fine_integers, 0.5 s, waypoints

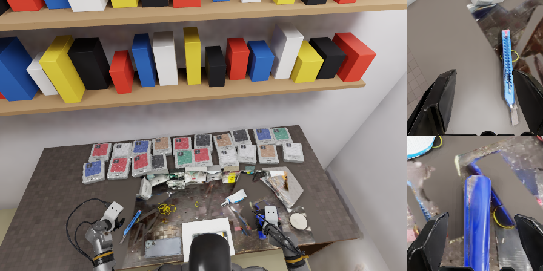R 254 -244 76, 62 0 -79, -1 -100 -1, 63. L 237 410 118, 62 -8 -78, -40 -89 -23, 51. Camera -84 19 1079, 64 2 -77, 3 -100 0
25389,-24424,7585,-29689,219,-10236,6288,23676,41040,11801,-28004,7176,-10023,5090

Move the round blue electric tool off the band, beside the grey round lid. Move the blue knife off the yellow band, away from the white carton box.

25389,-24425,7586,-29691,223,-10241,6272,23592,38421,4957,-30679,6491,-9450,5076
